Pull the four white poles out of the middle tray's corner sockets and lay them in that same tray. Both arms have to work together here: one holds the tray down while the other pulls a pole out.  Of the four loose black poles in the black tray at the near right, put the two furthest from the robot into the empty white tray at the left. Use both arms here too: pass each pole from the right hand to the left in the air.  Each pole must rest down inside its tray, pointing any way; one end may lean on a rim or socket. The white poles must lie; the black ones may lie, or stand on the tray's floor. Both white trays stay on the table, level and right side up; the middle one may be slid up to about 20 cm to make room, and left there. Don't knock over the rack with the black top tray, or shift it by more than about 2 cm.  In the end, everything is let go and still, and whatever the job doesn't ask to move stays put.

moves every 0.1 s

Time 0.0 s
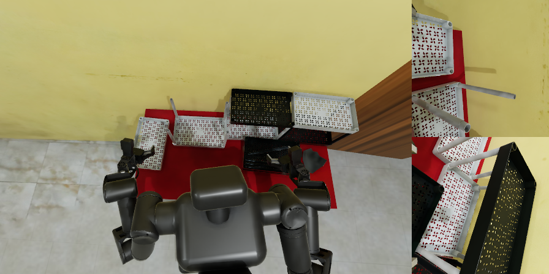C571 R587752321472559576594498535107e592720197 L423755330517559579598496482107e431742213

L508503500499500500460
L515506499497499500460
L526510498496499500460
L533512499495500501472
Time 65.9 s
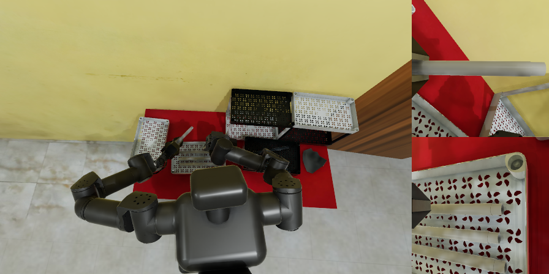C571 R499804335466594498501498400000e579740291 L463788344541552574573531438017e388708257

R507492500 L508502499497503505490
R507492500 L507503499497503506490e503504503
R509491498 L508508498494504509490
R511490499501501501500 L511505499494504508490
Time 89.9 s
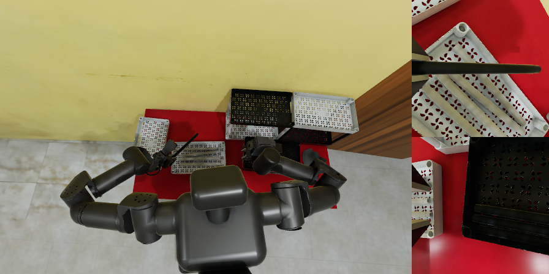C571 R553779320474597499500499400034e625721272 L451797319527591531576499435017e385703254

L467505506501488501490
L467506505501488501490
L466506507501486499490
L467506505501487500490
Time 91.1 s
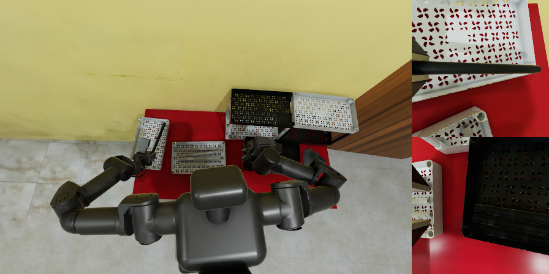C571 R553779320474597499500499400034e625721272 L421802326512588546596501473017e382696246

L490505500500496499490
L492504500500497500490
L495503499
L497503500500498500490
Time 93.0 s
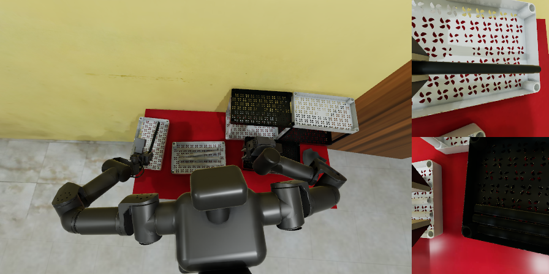C571 R553779320474597499500499400034e625721272 L416806326510588547598500480017e383698246

L500517499
L500524499
L500524499
L500521499
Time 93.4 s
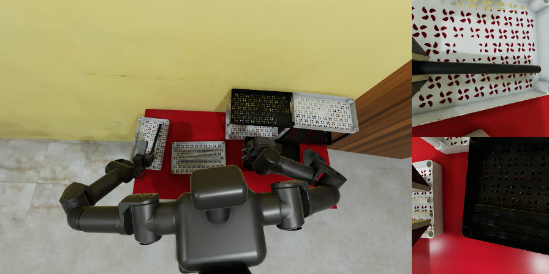C571 R553779320474597499500499400034e625721272 L416814326510588547598499480017e385703248

L499513500501500501516
L500508499500500501516
L499503500500500500513
hold
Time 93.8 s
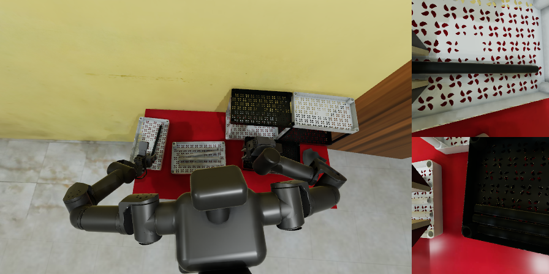C571 R553779320474597499500499400034e625721272 L416818326510587547598500480031e385705248

L499493500
L499487500
L503477500500502501515
L508469501500503501515
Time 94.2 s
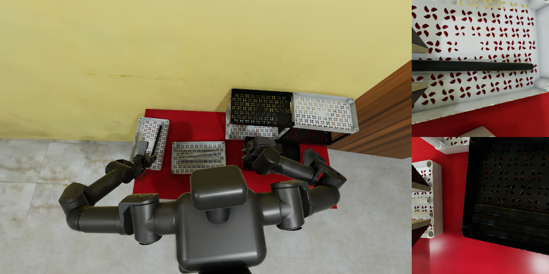C571 R553779320474597499500499400034e625721272 L417812325510588547598500479039e384702248

L520473501499508501510
L529481500498512502500
L524488501499509501500
L526490502500510501500
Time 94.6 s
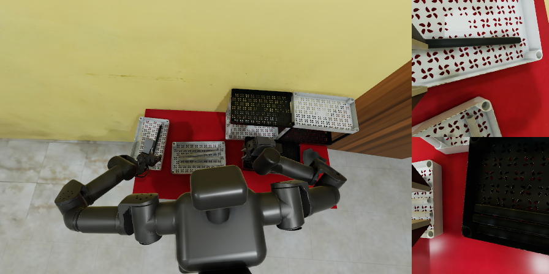C571 R553779320474597499500499400034e625721272 L427805324515589542594501466045e384699249

L531492499498513501500
L535492500498513500500
L533492501499512501500
L535491500499513500500
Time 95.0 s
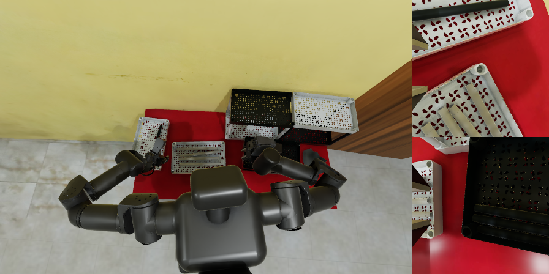C571 R553779320474597499500499400034e625721272 L440803323521591536586500449045e385703252

L533492499500513500500e506514506
L532493499500513500500e507515507
L536493497499514499500
L533492499500513500500
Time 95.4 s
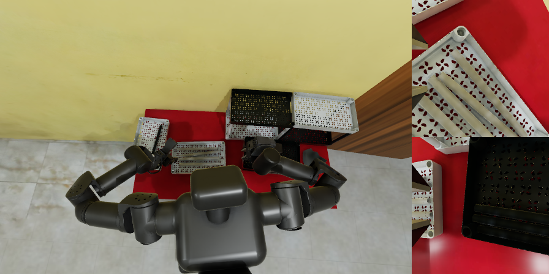C571 R553779320474597499500499400034e625721272 L452801322527591531576499435045e388708255

L533492500500513500500
L535492499500514499500
L533492500500513499500
L532492499500512499500
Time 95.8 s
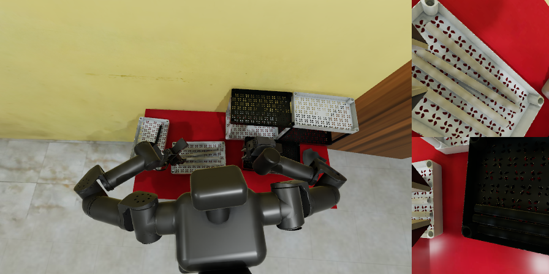C571 R553779320474597499500499400034e625721272 L467798321534591523561498421045e392713263

L534491500500513499500
L532492500501513499500
L532492501501513498500e514512515
L534492499501514498500e515512516
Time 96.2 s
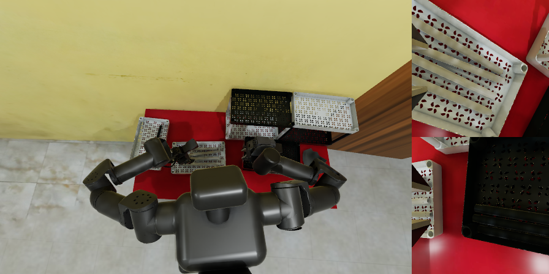C571 R553779320474597499500499400034e625721272 L481795321539590516544497410045e397717270

L533492499501512498500
L531491499501513498500
L533490500502514498500
L529490501502512498500
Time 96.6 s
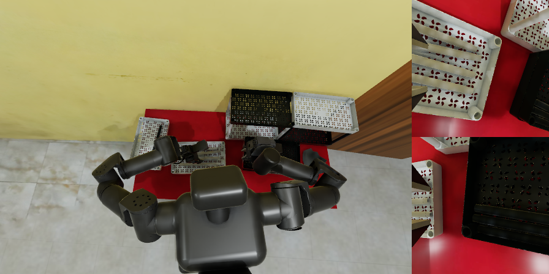C571 R553779320474597499500499400034e625721272 L494792320545589509526497404045e403718278

L532483502502514497500
L536476504503517496500
L533474505503516496500
L525478505503513497500
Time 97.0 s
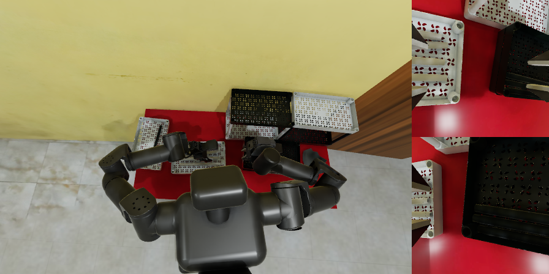C571 R553779320474597499500499400034e625721272 L508783320551586500504498400045e408717286

L514486505502507499500e508498510
L507493503501503500500
L502497501
L500499502
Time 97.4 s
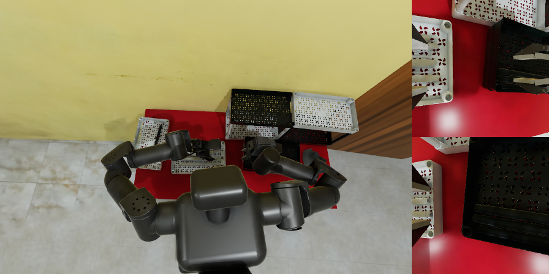C571 R553779320474597499500499400034e625721272 L511780321552586499499499400045e411716289

L499499502
L499499502
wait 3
R501502501e499501499
R503505503e500503494
R507509507500501502500e500505488
R512514508500502503500e501506480
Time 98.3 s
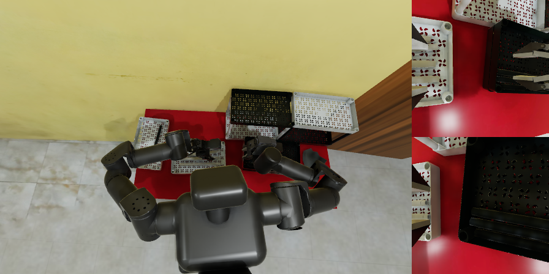C571 R555781323473596500500500400034e625722269 L511780321552586499499499400045e410716289

R520519509500503502500e501506474
R528523507500504502500e501506470
R538525505500505502500e502503465
R547527499499506501500e503500462
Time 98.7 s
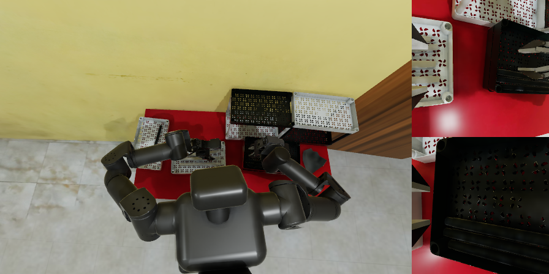C571 R567790326470595502496501400034e626723257 L511780321552586499499499400045e410716289

R554528493499506499500e503497462
R559526487498506498500e503494463
R561523483498506498500e503491465
R558518481499505498500e503489468
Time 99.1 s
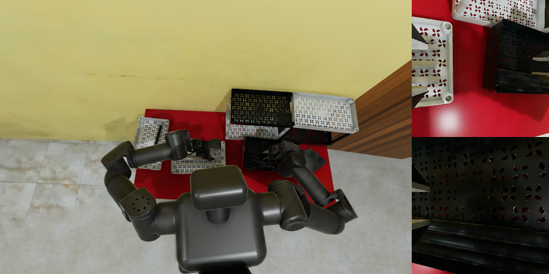C571 R589799322472596504489501401034e627720243 L511780321552586499499499400045e410716289

R551513479498504497500e502489473
R540509482498504497500e501491480
R525505488e500494487
R511503494e500498494
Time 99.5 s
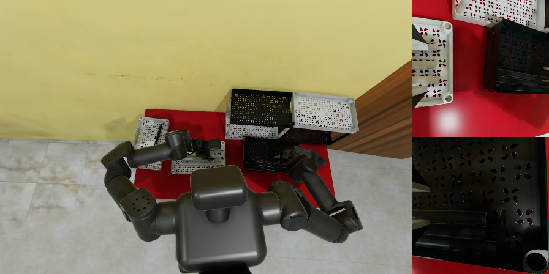C571 R603802316475597503486499401034e628717236 L511780321552586499499499400045e410716289

R503501498
hold
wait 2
R500504498
R500506498
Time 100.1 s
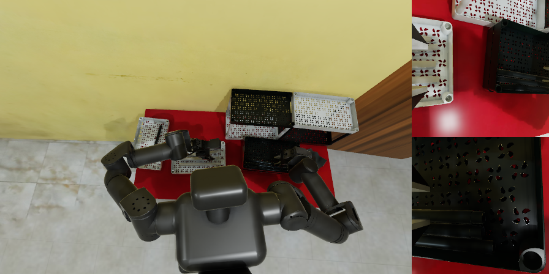C571 R603803316475597503485499401034e628717236 L511780321552586499499499400045e410716289

R500508498
R499509499
R499507500
R500504502
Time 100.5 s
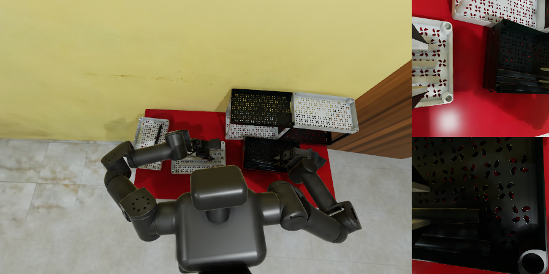C571 R603805316475597503485499401035e627718236 L511780321552586499499499400045e410716289

R500503504
R500503503e496506501
R500501504e496506501
R500501504
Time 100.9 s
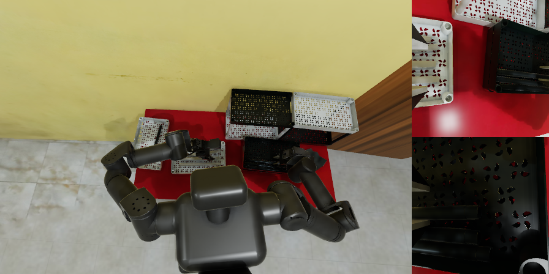C571 R603806317475597503485499401035e626720237 L511780321552586499499499400045e410716289

R501500505
R500501503
R500500504
R501500504
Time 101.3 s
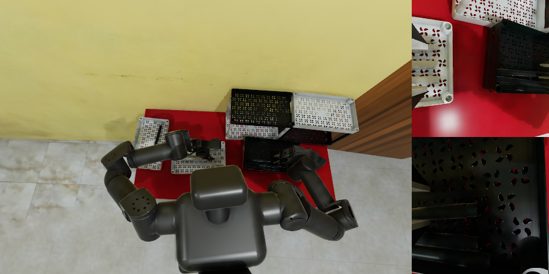C571 R604806319475597503485499401035e626721238 L511780321552586499499499400045e410716289

R501499504
R500498501
R500497498
R500496497
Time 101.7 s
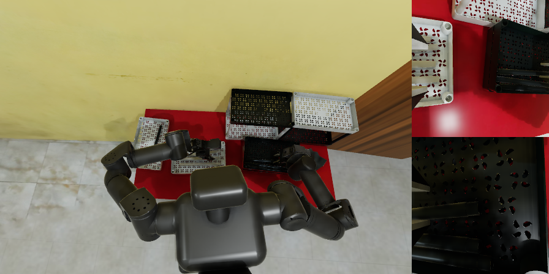C571 R604805319475597503485499401035e626720238 L511780321552586499499499400045e410716289

R500497497
R500497498
R500497498
R501498499
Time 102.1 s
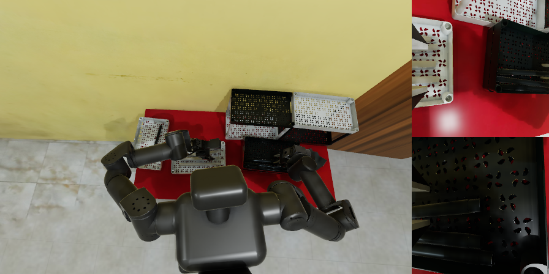C571 R603804318475597503485499401035e626720238 L511780321552586499499499400045e410716289

hold
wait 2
R502501498500496500500
R503502498500493500500
R504506499500494500500
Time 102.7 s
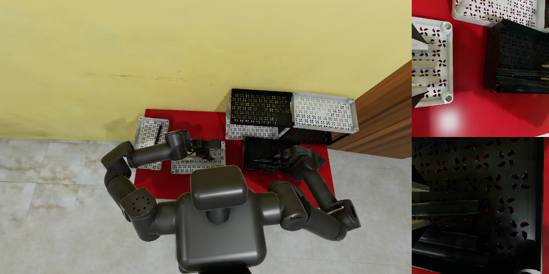C571 R604804318474597502491499400035e627719238 L511780321552586499499499400045e410716289

R503509499500496500500
R501509499
R500508500
R499505501
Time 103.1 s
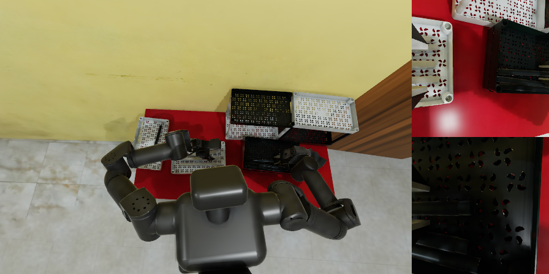C571 R605808318474597501494499400035e627719239 L511780321552586499499499400045e410716289

R499503501
R500501501500500500466
R500501500500500500466
R499501500500500500478
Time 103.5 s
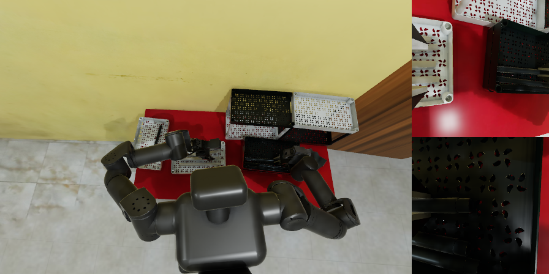C571 R605808318474597501494499400017e627719240 L511780321552586499499499400045e410716289

R499501500500500500484
R499501500500500500484
R500501500500500500484
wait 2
R500495500
R500489500
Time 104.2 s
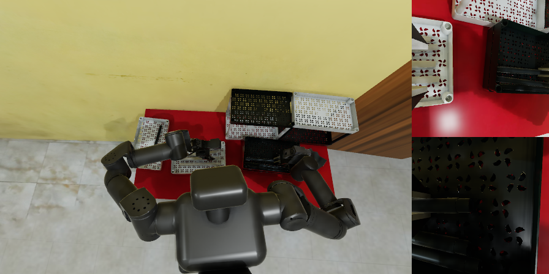C571 R605807318474597501494499400017e628719239 L511780321552586499499499400045e410716289

R500485500
R500485500
R500485500
R500484500
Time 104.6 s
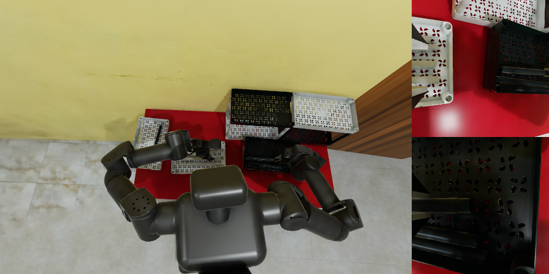C571 R604801318474597501494499400017e628717238 L511780321552586499499499400045e410716289

R501488501
R501488501
R500486500
R500486500
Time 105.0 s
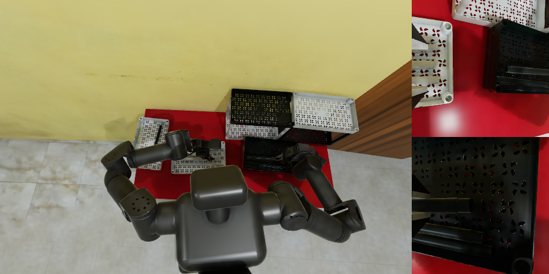C571 R605796318474597501494499400017e629716237 L511780321552586499499499400045e410716289

R500491500
R500496500
R500498500
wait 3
R497499501e500500501
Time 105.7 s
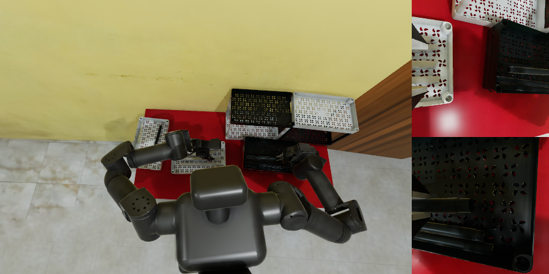C571 R605795318474597501494499400017e629715236 L511780321552586499499499400045e410716289

R488501504e499504505
R474502507500499501490e497508511
R461502509e496512516
R452500510500498502490e494515521
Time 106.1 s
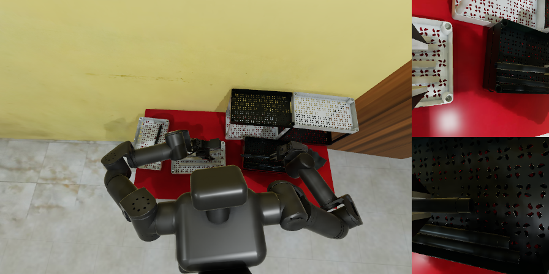C571 R594795320473596500493498400017e628718241 L511780321552586499499499400045e410716289

R445498511500498503490e493516525
R443494510500498502490e492515529
R442491508500497501490e491514531
R444488505501496501490e491511533
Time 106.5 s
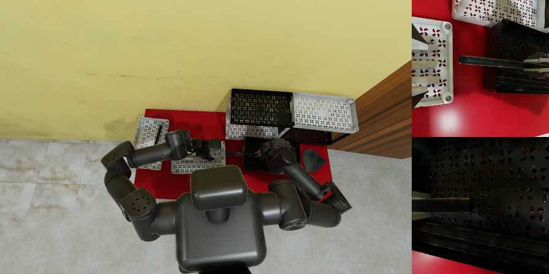C571 R572793323472596499495497400017e625724253 L511780321552586499499499400045e410716289

R449487502501497500490e492508532
R456486499501497499490e492506531
R463486497502497499490e493503529
R470487495502497499490e494501525
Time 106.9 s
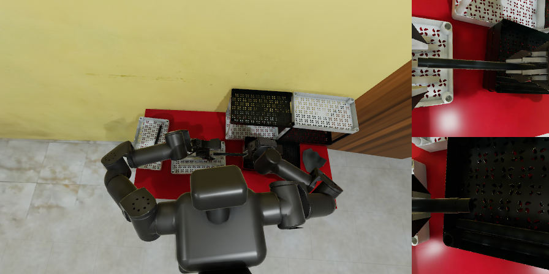C571 R555788322473596499497498400017e622726264 L511780321552586499499499400045e410716289

R478489495501498499490e495500521
R485492496501498499490e496499516
R491495498e498499510
R496498500e499500505
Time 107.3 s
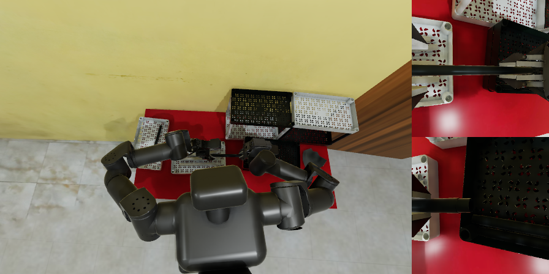C571 R550786320474597499499499400017e621726270 L511780321552586499499499400045e410716289

hold
hold
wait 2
L503505499
L506510499
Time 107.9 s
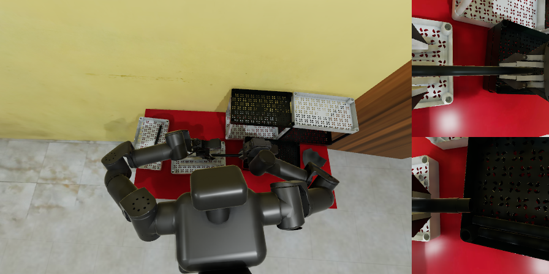C571 R550785320474597499500499400017e621726270 L511781322552586499499500400045e411716289

L508513497
L507513497
L506511498
L504509498
